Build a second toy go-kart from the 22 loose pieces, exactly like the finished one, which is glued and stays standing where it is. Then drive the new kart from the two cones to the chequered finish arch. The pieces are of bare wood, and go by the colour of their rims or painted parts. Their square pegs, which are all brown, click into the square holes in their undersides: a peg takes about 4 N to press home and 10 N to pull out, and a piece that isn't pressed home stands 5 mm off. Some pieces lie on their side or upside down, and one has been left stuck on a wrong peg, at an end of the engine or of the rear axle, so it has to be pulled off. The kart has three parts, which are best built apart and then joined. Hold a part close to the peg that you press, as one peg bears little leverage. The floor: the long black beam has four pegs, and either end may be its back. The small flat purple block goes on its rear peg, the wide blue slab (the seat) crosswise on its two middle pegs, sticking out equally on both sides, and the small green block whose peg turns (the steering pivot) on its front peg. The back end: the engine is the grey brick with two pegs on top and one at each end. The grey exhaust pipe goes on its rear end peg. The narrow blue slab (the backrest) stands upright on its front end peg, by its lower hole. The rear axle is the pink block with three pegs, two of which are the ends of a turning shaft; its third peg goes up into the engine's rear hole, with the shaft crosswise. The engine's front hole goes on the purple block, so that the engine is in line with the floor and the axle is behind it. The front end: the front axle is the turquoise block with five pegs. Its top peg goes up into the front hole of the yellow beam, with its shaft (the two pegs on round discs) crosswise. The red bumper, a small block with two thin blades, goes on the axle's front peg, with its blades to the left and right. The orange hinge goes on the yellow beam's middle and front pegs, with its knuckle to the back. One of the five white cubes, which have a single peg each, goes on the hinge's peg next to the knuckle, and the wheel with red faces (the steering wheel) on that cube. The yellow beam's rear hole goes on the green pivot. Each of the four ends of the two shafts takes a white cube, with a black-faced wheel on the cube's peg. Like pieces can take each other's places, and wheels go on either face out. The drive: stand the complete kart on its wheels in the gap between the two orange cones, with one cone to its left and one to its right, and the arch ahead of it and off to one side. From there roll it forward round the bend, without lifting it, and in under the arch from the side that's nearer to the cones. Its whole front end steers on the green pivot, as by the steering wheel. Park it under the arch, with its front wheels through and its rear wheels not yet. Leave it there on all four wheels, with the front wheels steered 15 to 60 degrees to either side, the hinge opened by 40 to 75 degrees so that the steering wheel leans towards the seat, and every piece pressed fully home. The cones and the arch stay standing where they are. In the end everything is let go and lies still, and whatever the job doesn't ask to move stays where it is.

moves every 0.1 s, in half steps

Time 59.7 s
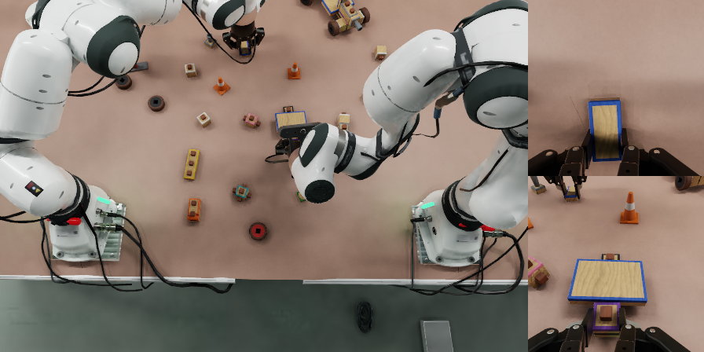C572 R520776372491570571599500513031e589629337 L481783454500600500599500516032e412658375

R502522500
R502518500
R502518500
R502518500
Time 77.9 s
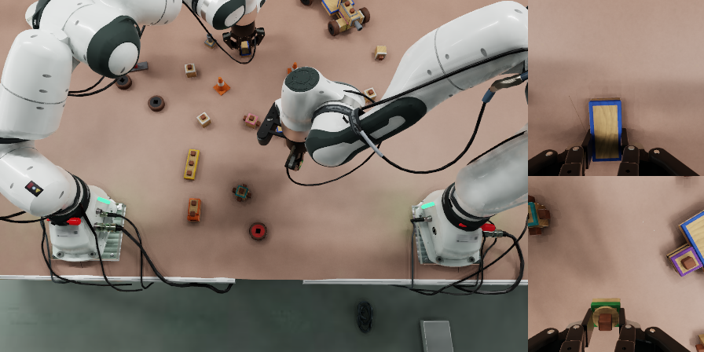C572 R522760345504599487536511593030e608619334 L482783454500600500599500516031e412658375

R512462592518408506490
R510462590518408504490
R510464592518408502490
R510466592516408502490
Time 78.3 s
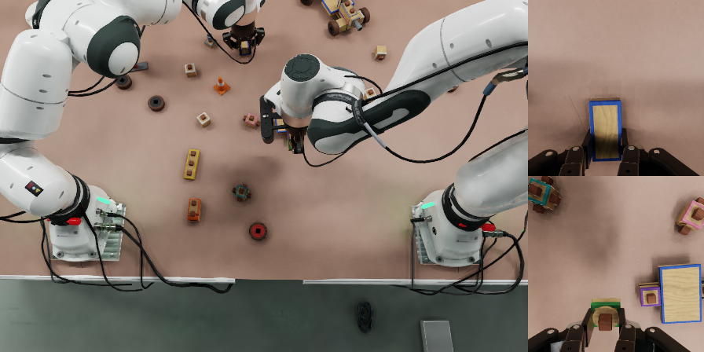C572 R520757358502600497489504599030e609619335 L482783454500600500599500516031e412658375

R510470594516408500490
R510474594516408498490
R506480594518408496490
R502484592516408494490
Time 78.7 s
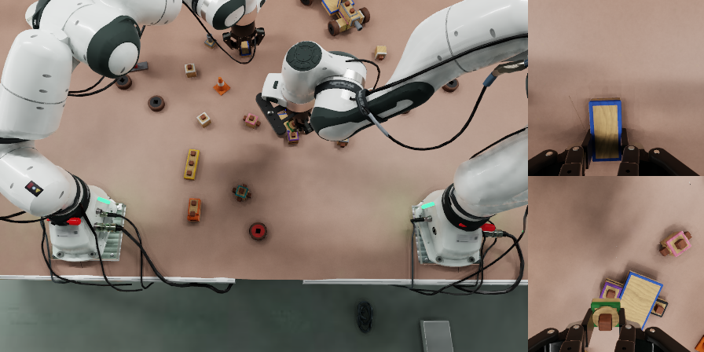C572 R520754373501600507445495583030e610619336 L482783454500600500599500516031e412658375

R498490588514408494490
R494496588512408492490
R492502588512408492490
R490508588512408490490
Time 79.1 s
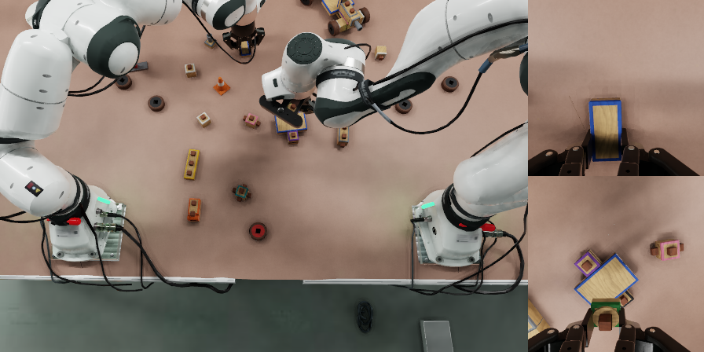C572 R519753386500599516413492548030e611621342 L482783454500600500599500516031e412658375

R490514584512412488490
R489516580512414486490
R489522574510424488490
R489528568510432488490
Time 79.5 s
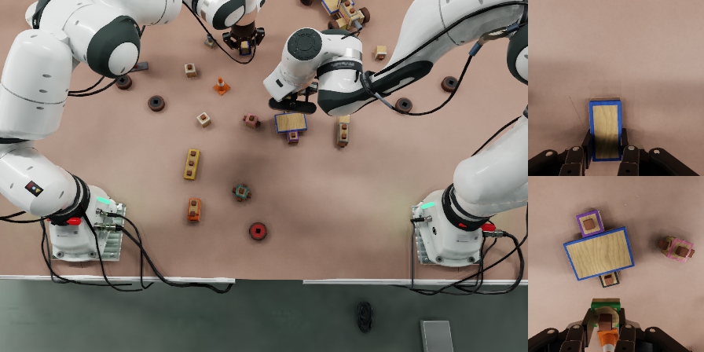C572 R518757399498597523400496508030e610625350 L482783454500600500599500516031e412658375

R491540550508452492490
R493552532504466494490
R494548514502480496490
R494538506500486496490
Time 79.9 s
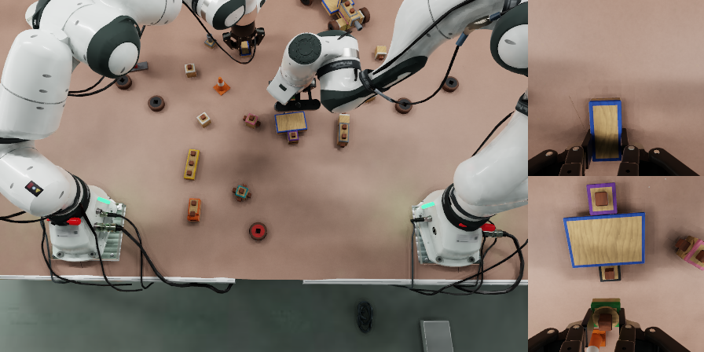C572 R517765403497597525400499492030e609630358 L482783454500600500599500516031e412658375

R496516504500492498490
R496498506
R498488508
R500484508
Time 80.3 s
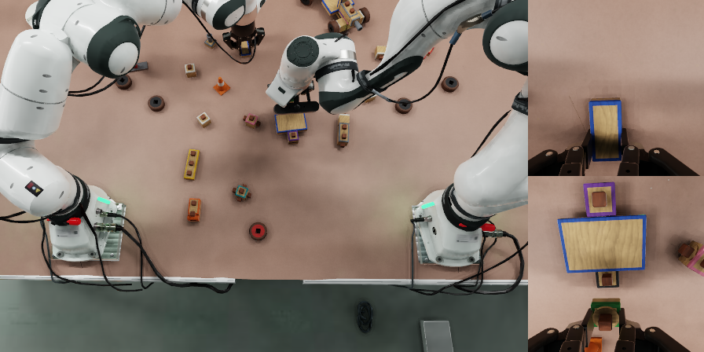C572 R516768403497597523400499490030e608632360 L482783454500600500599500516031e412658375

R502484508
R502486506
R504486506
R506488504
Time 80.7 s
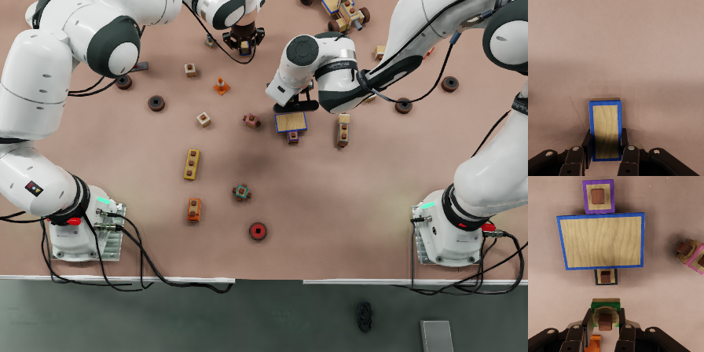C572 R516768404496597524401499489030e608632360 L482783454500600500599500516031e412658375

R506488502
R508490502
R508492500
R508494498
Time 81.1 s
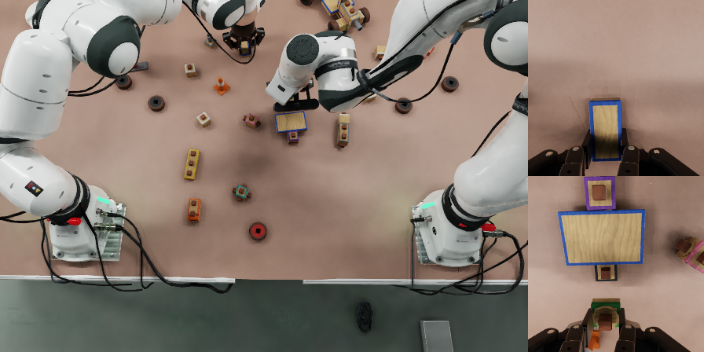C572 R516766405496597525401499489030e608632360 L482783454500600500599500516031e412658375

R508498496
R508500494
R508502494
R506502496
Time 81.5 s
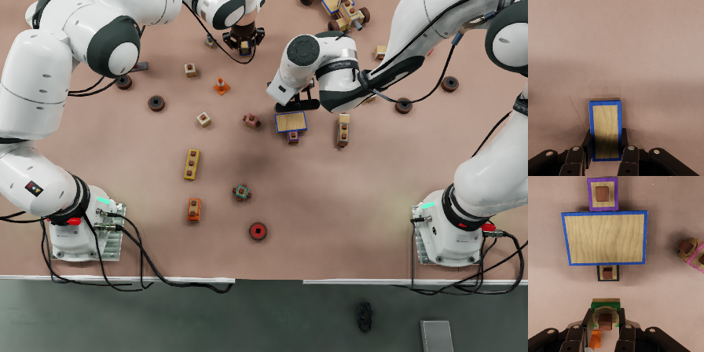C572 R516766404497597525401500488030e608631359 L482783454500600500599500516031e412658375

hold
hold
hold
hold
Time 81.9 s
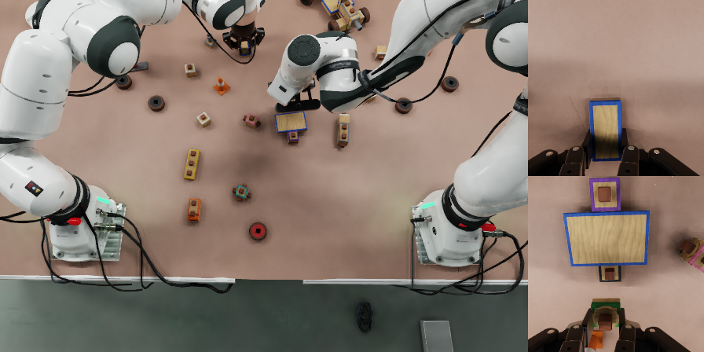C572 R517766404497597525401500489030e608631359 L482783454500600500599500516031e412658375

hold
hold
R498502486
R499506472502498498490
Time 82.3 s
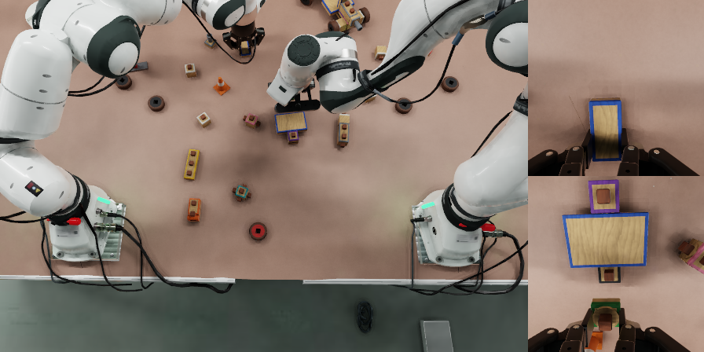C572 R517767403497597525401500489030e608631359 L482783454500600500599500516031e412658375

R501510462
R503510456
R501516470
R500522484
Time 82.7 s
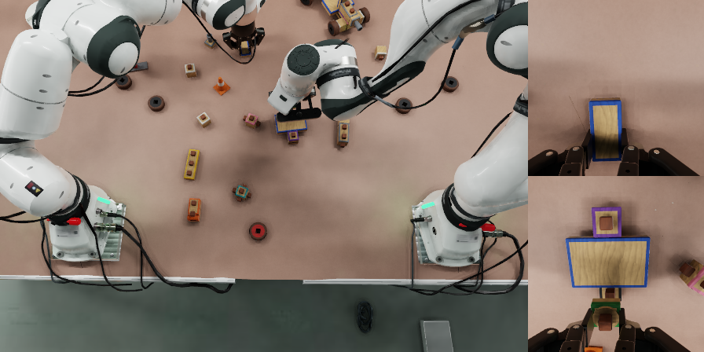C572 R518769397498597523401501488030e608631358 L482783454500600500599500516031e412658375

R496524496506502502490
R494528506506502502490
R492526506506500504490
R488526506
